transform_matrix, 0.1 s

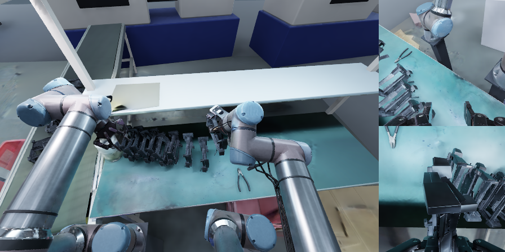R 406 -166 328, 46 13 -88, -15 99 7, 17. L 323 258 371, -27 -53 -80, -69 69 -22, 49. Camera -49 -9 926, 64 -3 -77, -5 -100 0
right matrix: -0.877 -0.148 0.458 0.406 -0.096 0.986 0.135 -0.166 -0.471 0.074 -0.879 0.328; gripper: 0.017
left matrix: -0.671 -0.690 -0.272 0.323 -0.493 0.689 -0.532 0.258 0.554 -0.223 -0.802 0.371; gripper: 0.049

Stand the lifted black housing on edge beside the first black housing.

right matrix: -0.907 0.061 0.417 0.434 0.083 0.996 0.036 -0.195 -0.413 0.067 -0.908 0.264; gripper: 0.000
left matrix: -0.431 -0.855 -0.289 0.336 -0.699 0.519 -0.493 0.259 0.571 -0.011 -0.821 0.364
